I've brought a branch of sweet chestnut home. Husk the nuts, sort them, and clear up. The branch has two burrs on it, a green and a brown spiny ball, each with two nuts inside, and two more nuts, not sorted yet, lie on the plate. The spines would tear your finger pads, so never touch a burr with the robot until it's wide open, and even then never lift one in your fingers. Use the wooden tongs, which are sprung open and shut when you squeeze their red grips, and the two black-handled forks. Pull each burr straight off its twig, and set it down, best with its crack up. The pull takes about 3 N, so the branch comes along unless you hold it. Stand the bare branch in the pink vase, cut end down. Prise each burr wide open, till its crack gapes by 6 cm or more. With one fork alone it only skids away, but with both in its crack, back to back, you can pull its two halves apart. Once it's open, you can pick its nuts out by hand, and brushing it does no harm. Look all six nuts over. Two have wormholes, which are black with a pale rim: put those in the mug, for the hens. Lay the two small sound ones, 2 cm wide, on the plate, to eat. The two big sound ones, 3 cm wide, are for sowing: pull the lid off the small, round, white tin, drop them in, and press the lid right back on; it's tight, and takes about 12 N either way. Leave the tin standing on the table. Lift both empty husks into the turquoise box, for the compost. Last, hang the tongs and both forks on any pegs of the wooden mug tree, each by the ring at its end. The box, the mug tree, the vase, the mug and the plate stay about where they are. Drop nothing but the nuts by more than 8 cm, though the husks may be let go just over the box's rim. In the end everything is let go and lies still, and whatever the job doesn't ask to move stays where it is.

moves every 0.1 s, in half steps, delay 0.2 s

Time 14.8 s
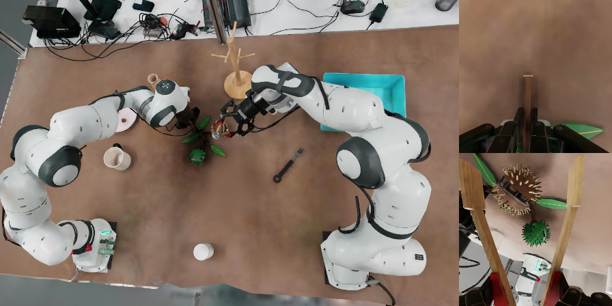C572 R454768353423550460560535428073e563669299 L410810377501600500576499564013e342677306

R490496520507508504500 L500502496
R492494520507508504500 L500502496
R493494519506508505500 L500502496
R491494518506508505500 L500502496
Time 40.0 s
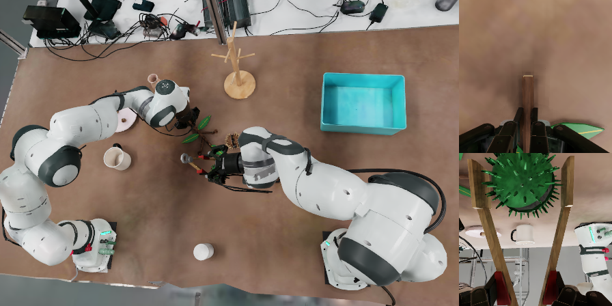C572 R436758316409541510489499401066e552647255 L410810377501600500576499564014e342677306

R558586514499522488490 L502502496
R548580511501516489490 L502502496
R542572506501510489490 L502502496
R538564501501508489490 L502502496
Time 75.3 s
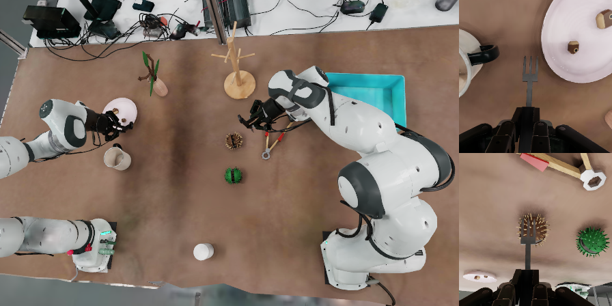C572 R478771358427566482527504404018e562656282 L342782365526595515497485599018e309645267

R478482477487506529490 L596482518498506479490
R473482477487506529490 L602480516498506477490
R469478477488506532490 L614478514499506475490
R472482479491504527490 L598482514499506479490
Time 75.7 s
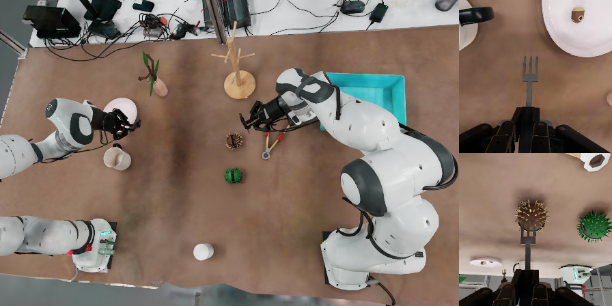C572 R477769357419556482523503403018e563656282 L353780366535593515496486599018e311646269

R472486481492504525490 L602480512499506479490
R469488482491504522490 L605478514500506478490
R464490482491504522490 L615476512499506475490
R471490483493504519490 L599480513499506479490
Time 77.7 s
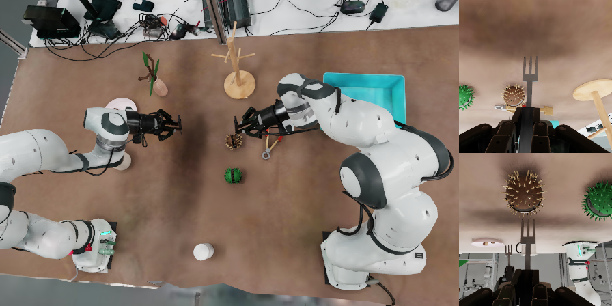C572 R467769353410541483518500402018e564658286 L410771360571569515488491599018e320650277

R499496502 L607470506501502471490
R499496502 L614468507500500469490
R499496502 L623464505499498466490
L605470506501500471490
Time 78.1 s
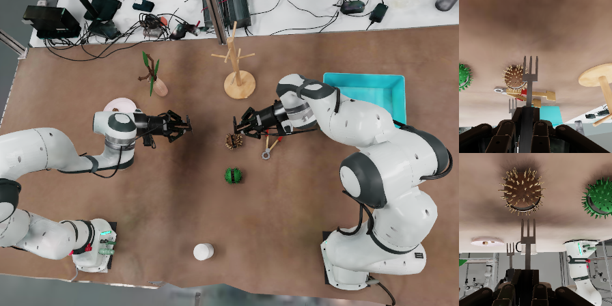C572 R467769353410540483518499402018e563659287 L423768358579559516485494599018e323651281

L606470507501500471490
L609470511501500471490
L611470512501500471490
L608476513502500474490
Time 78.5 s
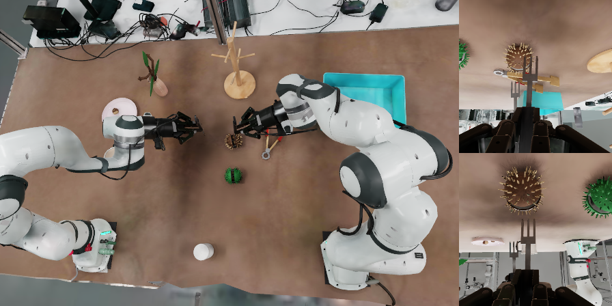C572 R466768353410540483518499402018e563659287 L433766356584552517482497598018e325653284

L598480514503500477490
L587482518502500479490
L576482519503500481490
L562480520503500486490
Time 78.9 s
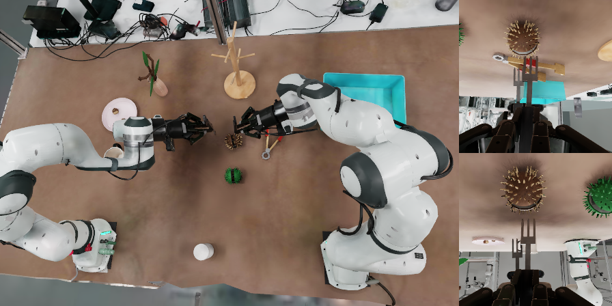C572 R467768353410540484518500402018e564659287 L444766355588545517481499598018e329656288

L555482519504500488490
L553482520504500488490
L551486519505500489490
L552488518505502489490
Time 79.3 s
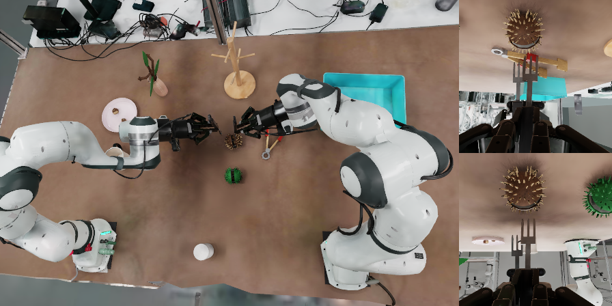C572 R467768353410540484518500402018e564659287 L449766356589542517481501598018e331658290

L551490519505502491490
L553490520505500491490
L546486519505500491490
L540486518505500491490
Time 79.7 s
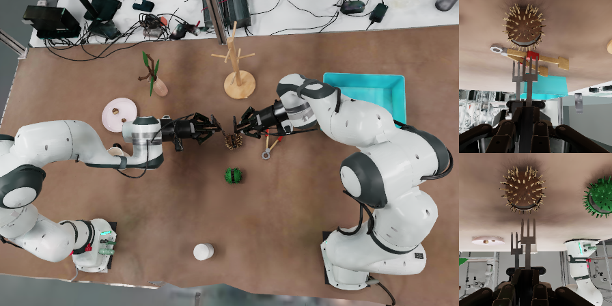C572 R467768353410540484518500402018e564659287 L451767356590541517481501598018e332660292

L534484517504500493490
L531484518504500493490
L531482518505500494490
L529482517505500494490
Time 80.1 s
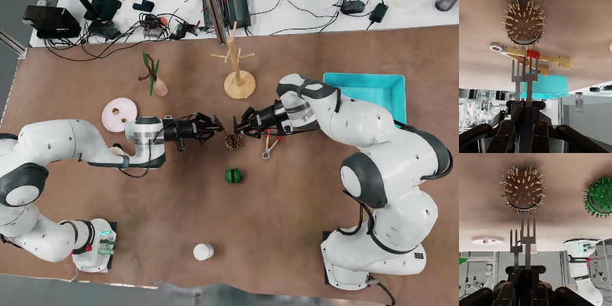C572 R467768353410540484518500402018e564659287 L453767356590541517481501598018e333661293

L529482517505500494490
L529484517505500494490
L529484517505500494490
L529484517504500493490
L529484517504500493490
L529482517504500493490
L529482517504500493490
L529482517504500493490
R497506505 L534490508504500493490
R494510508501500503490 L538498501504500493490
R494510508 L534500499505500496490
R491512509 L532506499
R491512509 L529506501
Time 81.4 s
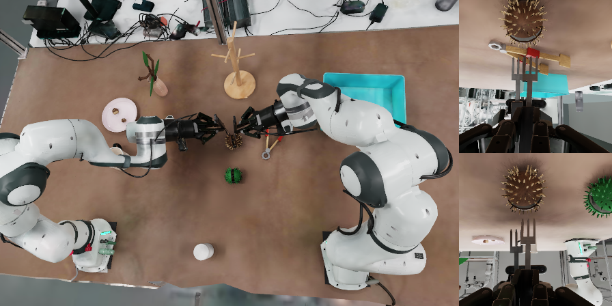C572 R466768353409539484518500402018e564659287 L455767356590540517481501598018e333661293

R489510508 L525504504
R490512506 L524504506
R488514505 L526504507
R489514503 L525502508
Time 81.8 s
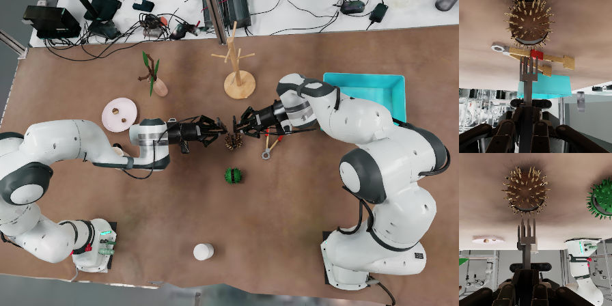C572 R466770354409538484518500402018e564660289 L457769354590540517481501598018e335662294

R487516503 L524504510
R486518502 L525506513
R486514502 L522502514
R487512503 L520498515
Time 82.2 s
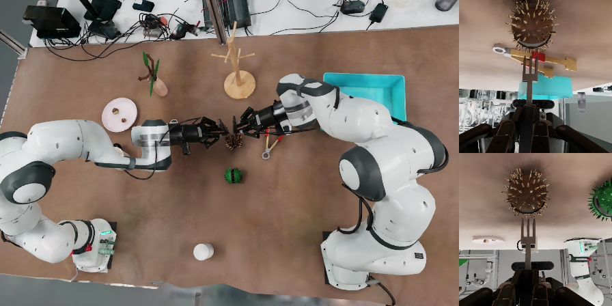C572 R465771354409537483518500402018e564662291 L458771353590540517481501598018e336663295

R491510504 L517494515
R494508504 L517492515
R494508504 L517492515
R494508504 L515492514
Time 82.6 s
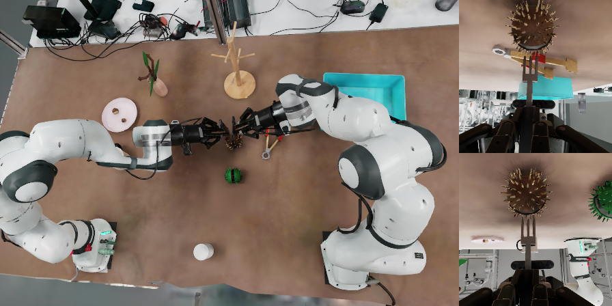C572 R464772354409537483518500402018e564662291 L458772353590539517481501598018e336664296

R494508504 L516492513
R494508504 L516492513
R494508504 L516492513
R495508502 L516492513
R495508502 L516492513
R496504500 L515492510
R496502498 L513492509
R495502497 L512492506
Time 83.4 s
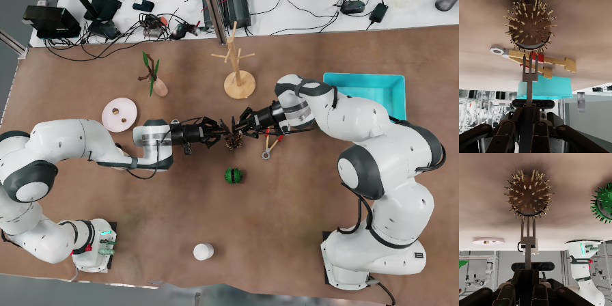C572 R464773355409538484518501402018e563662291 L459772354590539518481500598018e337664296

R494500495 L511492505
R494500495 L511490505
R494500495 L512490504
R494500495 L512492504
R494500495 L510492503
R494500495 L510492503
R494500495 L508492502
R494500495 L508492502
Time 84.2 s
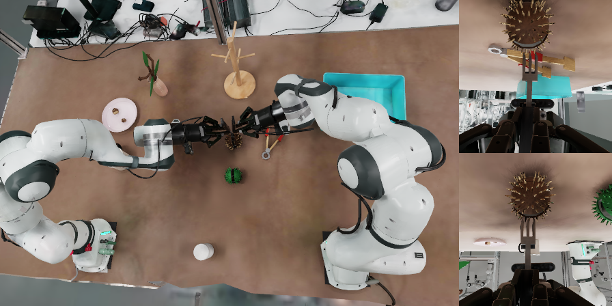C572 R464773355409539484517501402018e563662291 L459772354590539518481500598018e337665296

R496500495 L507492504
L507492504
L504496500
R504500502 L506496501
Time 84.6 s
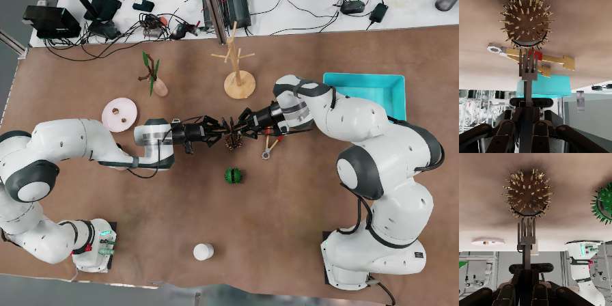C572 R463773354409539483518501402018e563662291 L460772355590539518481499598018e337665296

R504500502 L504496500
R504500502 L504496500
R504500502 L504496500
R504500502 L504496500
R504500502 L504496500
R504500502 L504496500
L504496500
L503498499
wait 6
L496500495498502499490
L489500495497504501490
L489500495
L486502493496504500490
L483506489495506502490
L482510486495506502490
L481514484496506500490
L481516484496504500490
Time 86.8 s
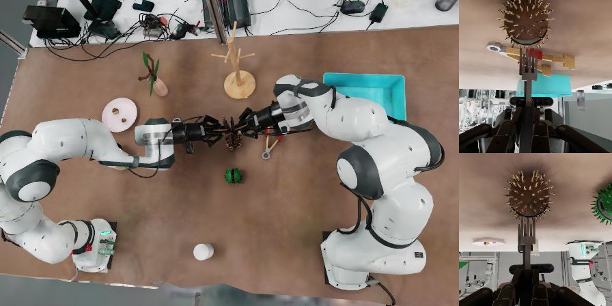C572 R464773355409539484518500402018e563662292 L460771355591539518481500598018e337665296

L481514484
L481512484
L483510485
L482508486
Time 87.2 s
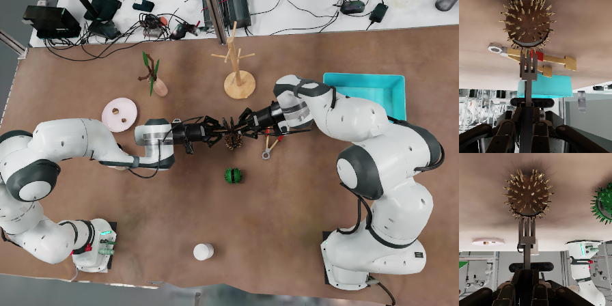C572 R463773355409538484518500402018e563662292 L460772354591538517481500598018e337665297

L482508486
L482508486
L482508486
L482508486
L482508486
L487506486
L492500489
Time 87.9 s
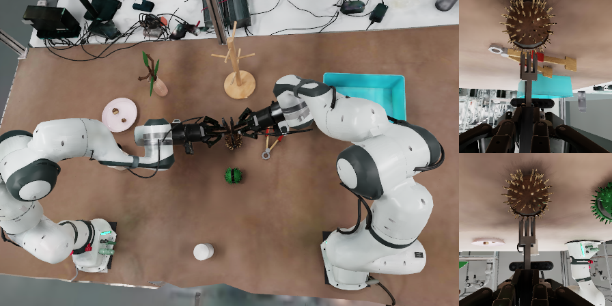C572 R463773354409538483518500402018e563662292 L459773354591538517482501598018e337665297

L496494495
L497488501
L498488504
L498488504
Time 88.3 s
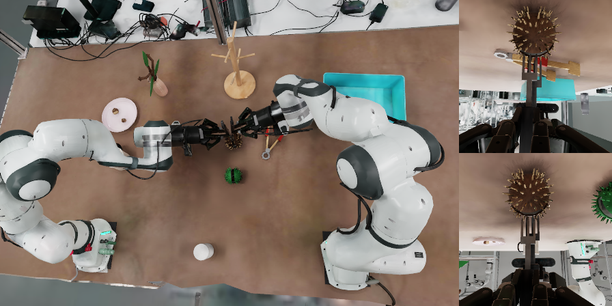C572 R463773355409538484518500402018e563662292 L458775352591539515483501599018e337665297

L498488504
L498488504
L497488505
L497488505
L496490503
L496494503
L497496501
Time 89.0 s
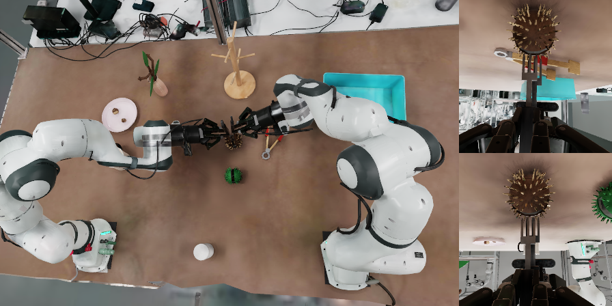C572 R463773355409538484518500402018e563662292 L458774352591538515483502599018e337665297

L497496501
L497496501
L497496501
L497496501
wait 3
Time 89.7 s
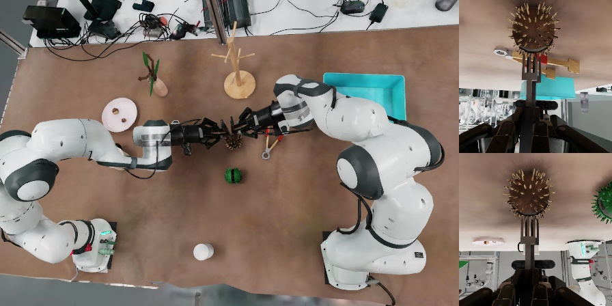C572 R463773355409538484518500402018e563662292 L458773353591538515483502599018e336665296

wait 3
R500500500500500500490 L499504502503500499490
R501500498501502503490 L501506503504500497490
R501502498500502504490 L500506504505500494490
R500502500499502506490 L502506505506500492490
R497498501499502506490 L504504506507500490490
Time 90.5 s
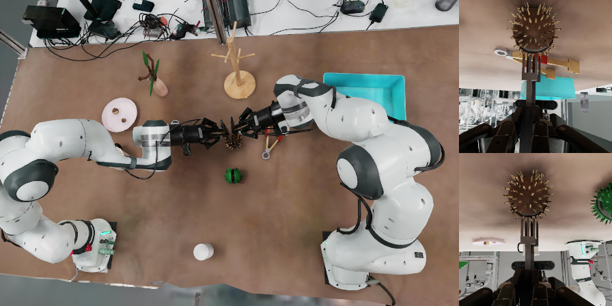C572 R464773355409538484518500402018e563662292 L458773352591538515483502599018e336665296

R495496502501502507490 L505504507506498492490
R495496502501502507490 L505502507505498494490
R493494501501500507490 L506502510504498493490
R494494504501500507490 L506502510504498493490
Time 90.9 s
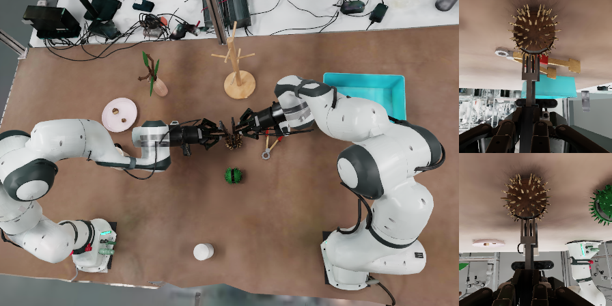C572 R464774354409539484517499402018e563662292 L457774352592537514484501599018e336665297

R494494504501500507490 L506502510504498493490
R494494504501500507490 L507502508504498493490
R492494503501500507490 L507502508505498494490
R492494503501500507490 L507504508505498494490
R492494503501500507490 L507504508505498496490
R492492503501500507490 L507502508503498495490
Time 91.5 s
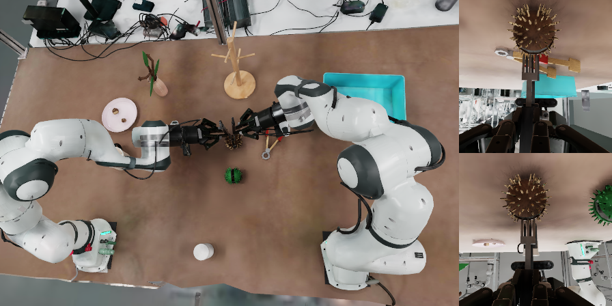C572 R464774354409539484517499402018e563663292 L457773352592537514484501599018e336665297

R494492504501500507490 L507502508503498495490
R494492504501502507490 L507502508503498495490
R493492505501502507490 L507502508503498495490
R493492505501502507490 L507502508503498495490
R494490504502502505490 L506502510503498495490
R494490504502502505490 L504504509
R493490505502502505490 L503504508
